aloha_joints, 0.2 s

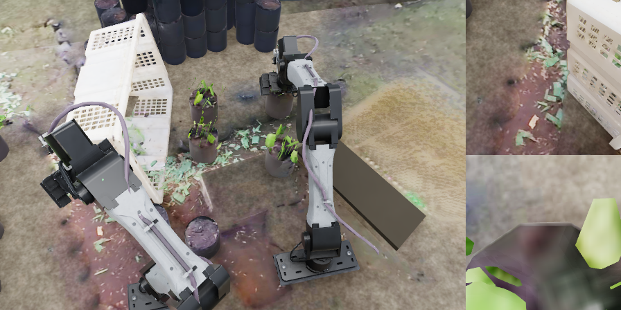R joints -6 136 113 -39 1 0, 569 -251 106, 47 -5 -88, -11 -99 0, 93. L joints 33 54 80 -72 1 0, 187 314 381, 59 38 -71, 55 -83 1, 94. Camera -304 95 1084, 55 -12 -83, -21 -98 0
[0.584, 0.934, 1.396, -1.257, 0.010, -0.005, 1.00, -0.103, 2.372, 1.975, -0.683, 0.010, -0.003, 0.99]

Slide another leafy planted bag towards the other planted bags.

[0.584, 0.934, 1.396, -1.257, 0.010, -0.005, 1.00, -0.099, 2.404, 1.949, -0.663, 0.016, -0.002, 1.00]
